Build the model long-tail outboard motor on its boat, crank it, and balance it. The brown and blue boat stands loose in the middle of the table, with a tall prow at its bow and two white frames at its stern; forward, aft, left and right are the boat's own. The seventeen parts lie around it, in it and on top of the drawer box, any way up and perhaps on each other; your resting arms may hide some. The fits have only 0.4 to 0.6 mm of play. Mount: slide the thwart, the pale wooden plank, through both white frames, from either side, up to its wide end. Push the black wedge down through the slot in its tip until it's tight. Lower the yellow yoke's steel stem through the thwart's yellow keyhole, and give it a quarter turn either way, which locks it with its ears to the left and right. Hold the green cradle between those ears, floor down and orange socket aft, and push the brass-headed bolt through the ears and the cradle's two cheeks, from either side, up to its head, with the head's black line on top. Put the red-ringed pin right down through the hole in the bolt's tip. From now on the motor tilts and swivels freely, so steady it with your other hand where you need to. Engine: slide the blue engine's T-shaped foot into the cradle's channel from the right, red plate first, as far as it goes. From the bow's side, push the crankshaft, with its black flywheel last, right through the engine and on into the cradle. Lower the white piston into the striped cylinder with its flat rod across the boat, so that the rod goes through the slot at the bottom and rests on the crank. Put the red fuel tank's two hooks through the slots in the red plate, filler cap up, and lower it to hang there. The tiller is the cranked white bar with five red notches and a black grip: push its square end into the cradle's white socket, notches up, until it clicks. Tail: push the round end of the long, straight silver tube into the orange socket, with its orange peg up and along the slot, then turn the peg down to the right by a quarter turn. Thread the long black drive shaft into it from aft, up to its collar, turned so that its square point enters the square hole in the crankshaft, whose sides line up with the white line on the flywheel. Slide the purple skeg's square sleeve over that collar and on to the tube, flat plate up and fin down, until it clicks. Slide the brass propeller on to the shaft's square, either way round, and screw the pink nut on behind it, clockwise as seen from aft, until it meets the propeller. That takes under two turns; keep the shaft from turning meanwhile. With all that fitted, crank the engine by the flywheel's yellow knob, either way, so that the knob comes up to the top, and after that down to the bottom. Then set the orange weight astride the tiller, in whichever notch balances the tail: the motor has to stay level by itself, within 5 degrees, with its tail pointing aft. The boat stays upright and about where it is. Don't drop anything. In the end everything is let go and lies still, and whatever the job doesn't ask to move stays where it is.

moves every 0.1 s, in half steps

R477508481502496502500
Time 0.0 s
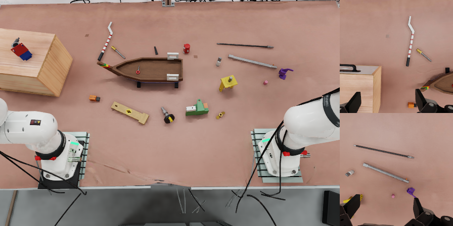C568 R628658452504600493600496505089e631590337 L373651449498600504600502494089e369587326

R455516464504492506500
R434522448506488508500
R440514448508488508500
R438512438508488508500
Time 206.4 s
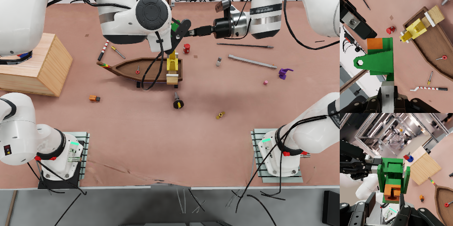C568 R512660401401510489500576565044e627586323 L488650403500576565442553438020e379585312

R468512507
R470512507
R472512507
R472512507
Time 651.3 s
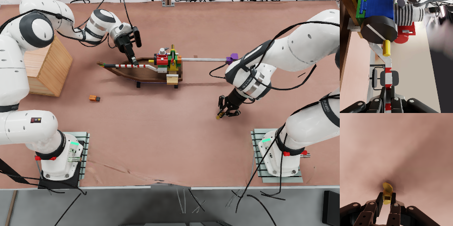C568 R565753349461586468563500423018e615590333 L458711399548498413501400502012e371642383

R500500500500500500482
R500500500500500500482
R500500500500500500482
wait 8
R500490500
R500482500
R500462500
R500444500
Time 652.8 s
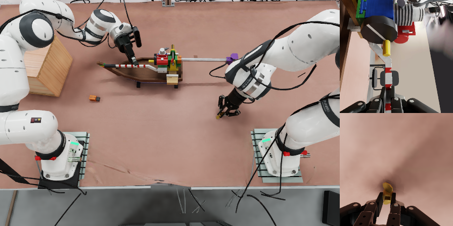C568 R564753350461586468563500422018e615590331 L458711399548498413500400502012e371642383

R504414504498506500490
R514390508496510498490
R533382521490522498490
R551382532484532495490
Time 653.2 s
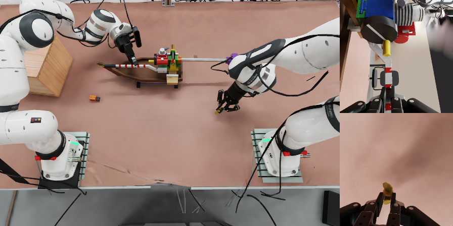C568 R561741353458584467557497418018e619587319 L458711399548498413500400502012e371642383

R565390540478542497490
R567398542474546497490
R565406540472546497490
R561412538470546497490
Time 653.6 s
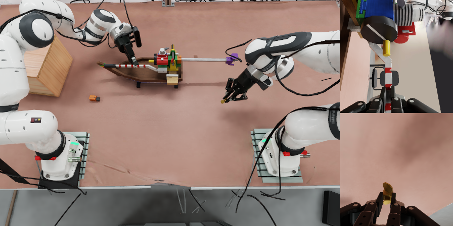C568 R567727361450580468537486408018e624586305 L458711399548498413500400502012e371642383

R557416538468544497490
R553416540468544497490
R551418542468544499490
R551422540468544499490
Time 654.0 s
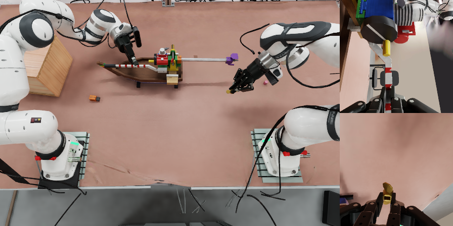C568 R572717369441575469515472405018e626586301 L458711399548498413500400502012e371642383

R551426538466544499490
R551428536466544499490
R551432536464542499490
R551434534464542501490
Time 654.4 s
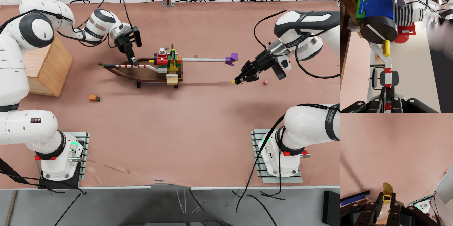C568 R576709376434570472496459409018e626586302 L458711399548498413500400502012e371642383

R551440534464542501490e492502492
R553444532464542501490e492500496
R551450532462542503490
R547454534462542505490
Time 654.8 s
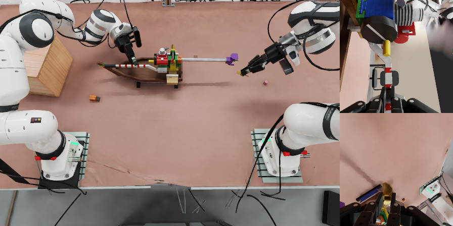C568 R582702383426564478475444421018e626586302 L458711399548498413500400502012e371642383

R543458534462542507490
R539462535460542509490
R537466539460542513490
R535470541459542515490
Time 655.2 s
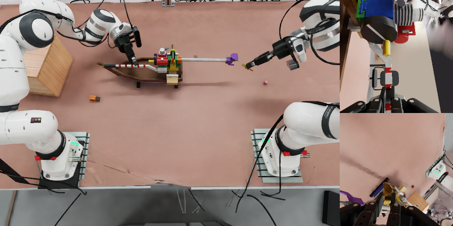C568 R587698389422560483462433436018e626585304 L458711399548498413500400502012e371642383

R535476541459544515490
R535478539459544517490
R533482537459542517490
R533484535459542519490
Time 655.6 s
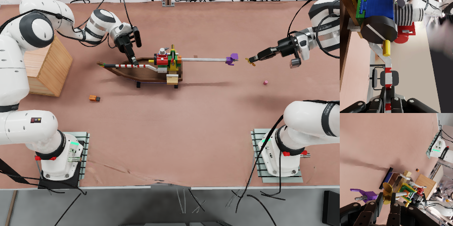C568 R591696396415552493454420462018e629585309 L458711399548498413500400502012e371642383

R531490535459542519490
R531492535459540521490
R531498533461540523490
R531502533461540523490
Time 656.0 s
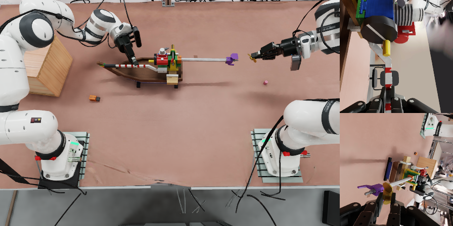C568 R594697402411545503455412486018e631585314 L458711399548498413500400502012e371642383

R529510533461540523490
R527514531461540523490
R525522527463540525490
R525530525463540525490
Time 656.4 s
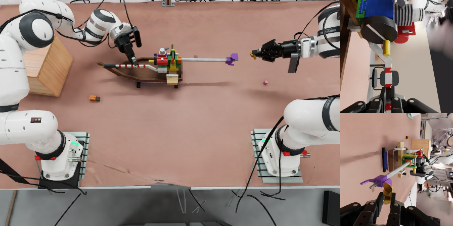C568 R596700408408536515465407510018e634586321 L458711399548498413500400502012e371642383

R523538519463540525490
R521544515463540525490
R518550511463542527490
R516552509463542527490
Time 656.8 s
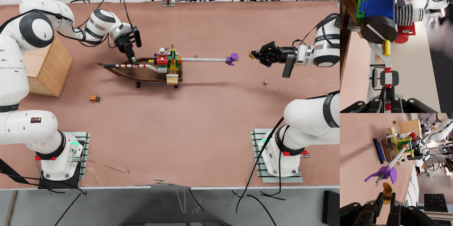C568 R598707412408529528480407531018e637587329 L458711399548498413501400502012e371642383

R508556502467540527490
R504554500471536525490
R502546496475528521490
R492532496484518513490
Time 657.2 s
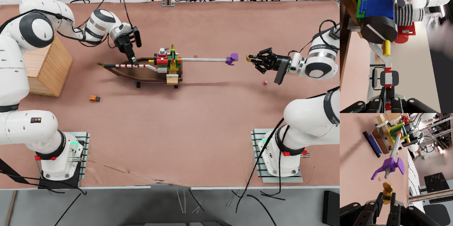C568 R598716413412524540497411546018e640590337 L458711399548498413501400502012e371642383

R484518495490510510490
R478506493496504506490
R476500493
R478500491
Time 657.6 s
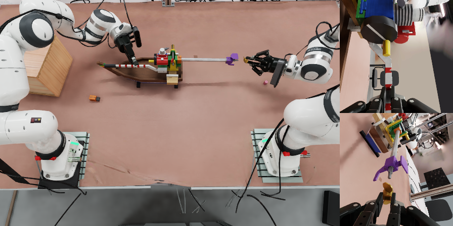C568 R595718414412522542501413549018e641592341 L458711399548498413501400502012e371642383

R478498491
R480498491
R480498489
R484496487
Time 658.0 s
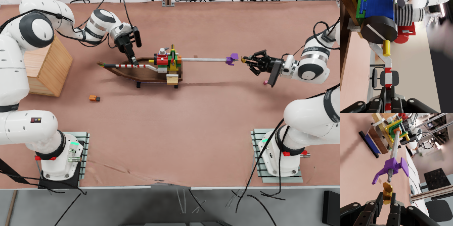C568 R592719414412522542502413549018e640592342 L458711399548498413501400502012e371642383

R490496488
R496496488
R498494490
R500494490
R500494490
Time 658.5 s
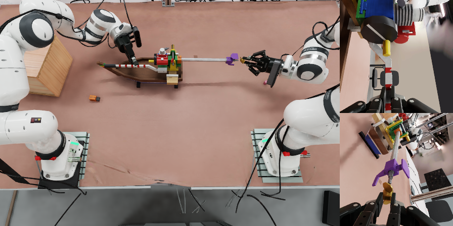C568 R592719414412522542501413549018e640592342 L458711399548498413501400502012e371642383

R500494490
R500492492
R502492496
R502490498
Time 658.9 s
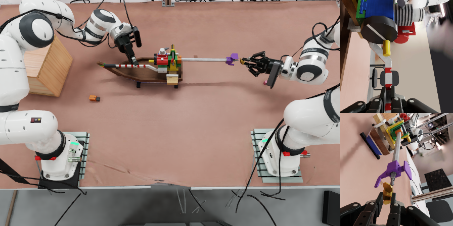C568 R591719413412523542501413549018e640592342 L458711399548498413501400502012e371642383

R502490500
R502490500
R502490500
R502492500
R502494500
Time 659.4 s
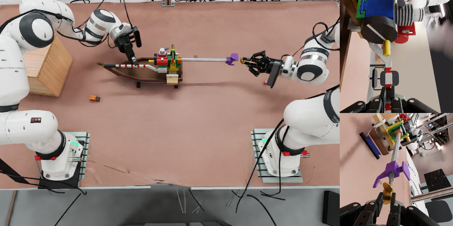C568 R591718413412522542501413548018e639591341 L458711399548498413501400502012e371642383

hold
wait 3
R500500500
R496500500
R494500500
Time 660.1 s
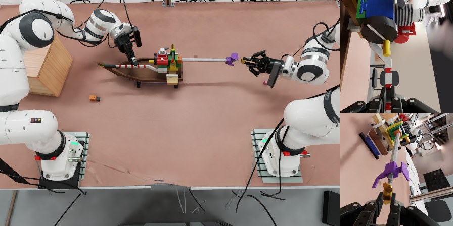C568 R592718413412522543501412548018e639591340 L458711399548498413501400502012e371642383

R492500502
R490500502
R488500502
R484502499
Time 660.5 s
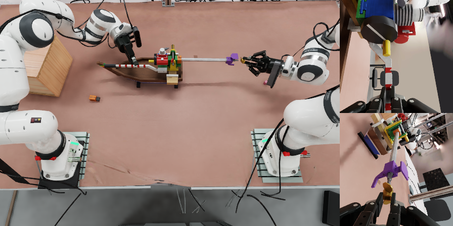C568 R592718413413522543502412548018e639591340 L458711399548498413501400502012e371642383

R482502499
R480502497
R480502497
R482502497
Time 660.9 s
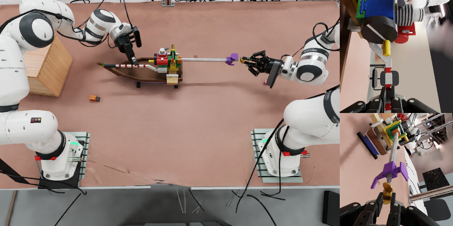C568 R591718413413521544503413548018e639591340 L458711399548498413501400502012e371642383

R482502497
R484502499
R484502499
R486502500
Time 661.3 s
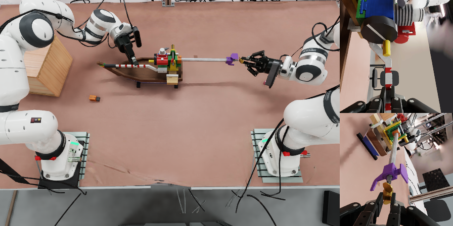C568 R590718413412521543503413549018e639591340 L458711399548498413501400502012e371642383

R492504500
R498504500
R502504502
R504504502
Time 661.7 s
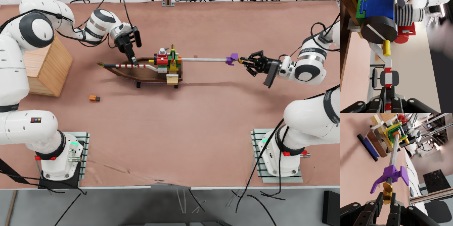C568 R588718413412521542502413549018e638591340 L458711399548498413501400502012e371642383

R502502502
hold
hold
hold
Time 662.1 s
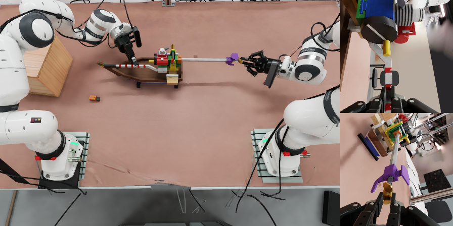C568 R589718413412522542502413549018e638591340 L458711399548498413501400502012e371642383

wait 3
R498500502
hold
R496500502
R496502502
R496502502
R496502502
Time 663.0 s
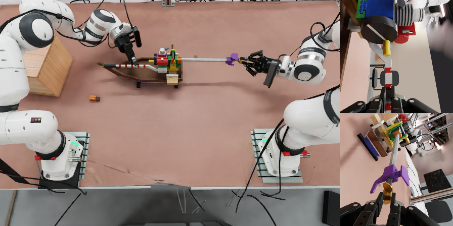C568 R588718413412522542502413549018e638591340 L458711399548498413501400502012e371642383

R496500500
R496500500
R496500500
R496500500
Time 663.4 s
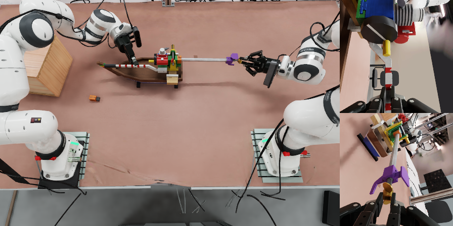C568 R587718413412522542502413549018e638591340 L458711399548498413501400502012e371642383

R496500500
R496500500
R496500500
hold
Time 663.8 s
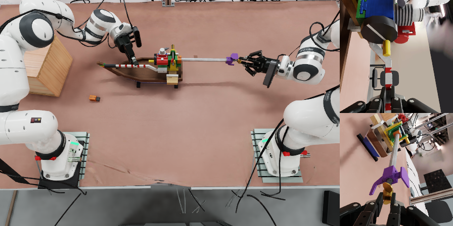C568 R587718413412522542502413549018e638591340 L458711399548498413501400502012e371642383

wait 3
R498500500
R496500500
R494500498
R494500498
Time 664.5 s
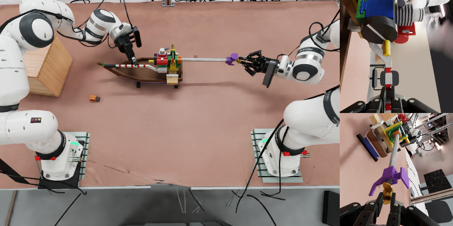C568 R586718413412522542502413549018e637591340 L458711399548498413501400502012e371642383

R494500498
R494500498
R494500498
R494500496
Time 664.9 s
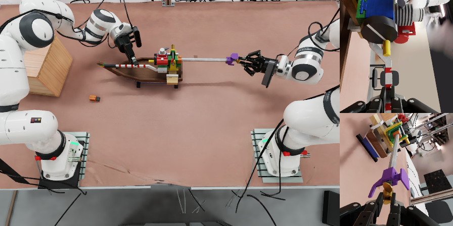C568 R585718413412522542502413549018e637591340 L458711399548498413501400502012e371642383

R494500496
R494500496
R496500496
R496500496
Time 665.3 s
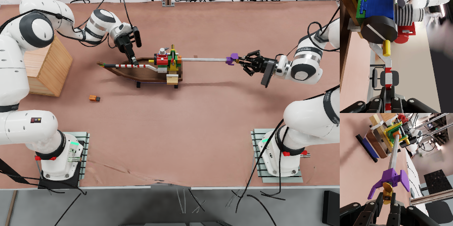C568 R584718413412522542502413549018e637591340 L458711399548498413501400502012e371642383

R496500496
R496500496
R496500496
R498500496
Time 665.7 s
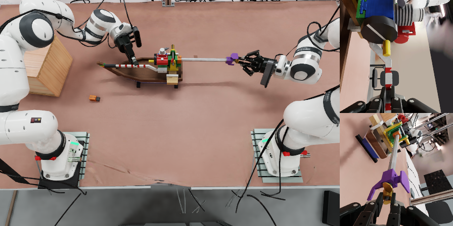C568 R584718413412522542502413549018e637591340 L458711399548498413501400502012e371642383

R498500496
R498500496
R496500496
R496500496
R496500496
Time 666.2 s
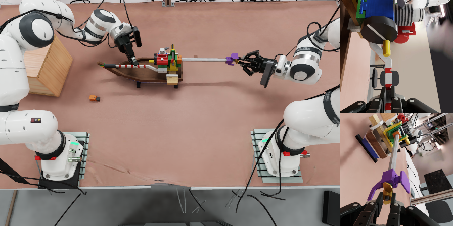C568 R584718413412522542502413549018e637591340 L458711399548498413501400502012e371642383

R496500496
R496500496
R496500496
hold
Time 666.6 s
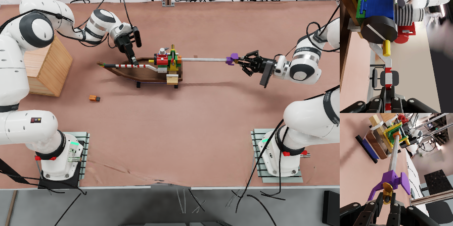C568 R583718413412522542502413549018e636591340 L458711399548498413501400502012e371642383

hold
hold
hold
hold
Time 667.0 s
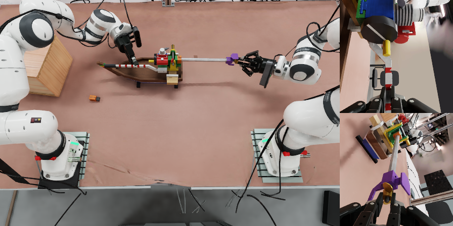C568 R583718413412522542502413549018e636591340 L458711399548498413501400502012e371642383

R500500500
R498500500
R496500500
R494498500
R492498500
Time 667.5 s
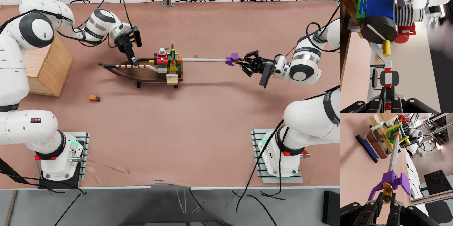C568 R583718413412522543502413549018e636591340 L458711399548498413501400502012e371642383

R490498500
R490500500
R490500500
R490500500
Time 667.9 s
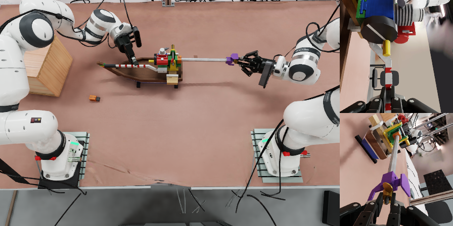C568 R582718413412522543502413549018e636591340 L458711399548498413501400502012e371642383

R490500500
R490500500
R492500500
R494500500
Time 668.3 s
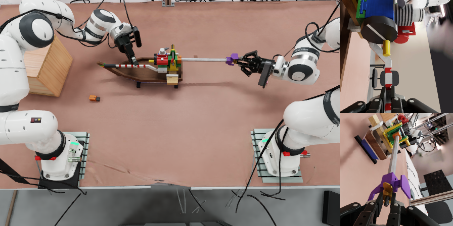C568 R581718413412522543502413549018e636591340 L458711399548498413501400502012e371642383

R496500500
hold
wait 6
L500500500498500500514
L500500500498500500514
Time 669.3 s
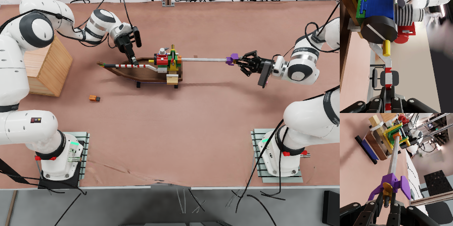C568 R581718413412522542501413549018e635591340 L458711399548498413501400502016e371642383

L500500500498500500514
L500500500498500500505
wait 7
L498500506
L494500514
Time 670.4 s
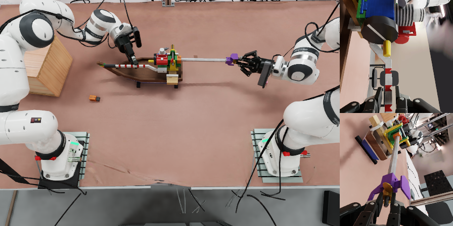C568 R581718413412522542501413549018e635591340 L458711399548498413501400503026e371642383

L489500524
L485500529
L479498539
L472498547
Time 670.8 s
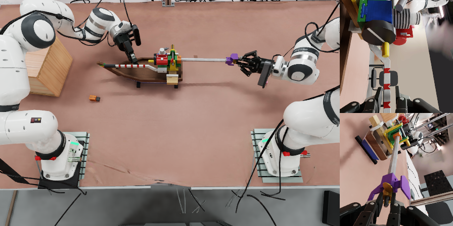C568 R581718413412522542501413549018e635591340 L457710402549497413500400503026e370645384

L468492559500496500508
L468486567498490502508
L473484571496476502507
L479480573492464502500
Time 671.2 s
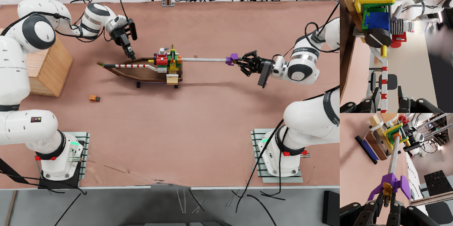C568 R581718413412522542501413549018e635591340 L453709410552497415501400504034e369647385

L492482570490454504500
L500488562488450506500
L511496542488448508500
L517498525488446508500
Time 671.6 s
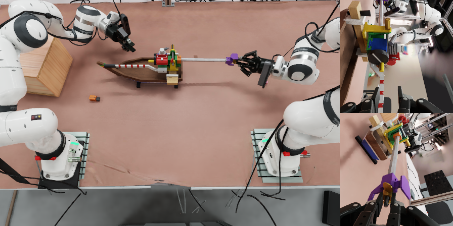C568 R581718413412522542501413549018e635591340 L454708423573491432499401512034e361645384

L522500503490450510500
L523504485492454510500
L525506467496464510500
L526510457500472508500
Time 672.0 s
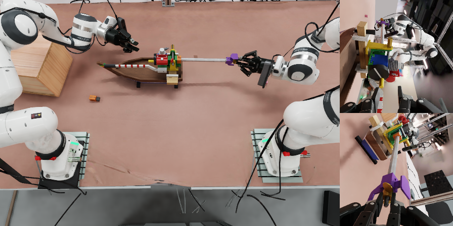C568 R581718413412522542502413549018e635591340 L458709425585489449499402519034e358638381

L528512447502482506500
L528512447504488504500
L517508459506492504500
L515506463506494504500
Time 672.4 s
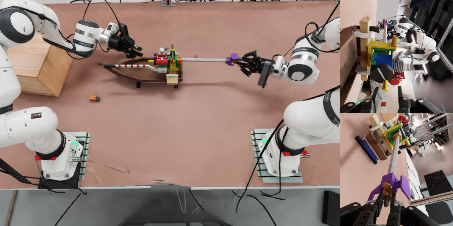C568 R581718413412522542502413549018e635591340 L463712419587489452499402520034e358634380

L511504468506494504500
L513502468508494504500
L509500474508494504500
L507500474508494504500
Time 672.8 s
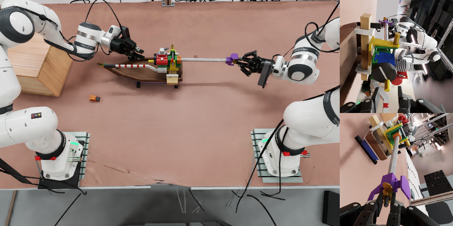C568 R581718413412522542502413549018e635591340 L465712415587489453499402521034e359634380

L507500476508494504500
L507500474508494504500
L507500476508494504500
L507500476508494504500
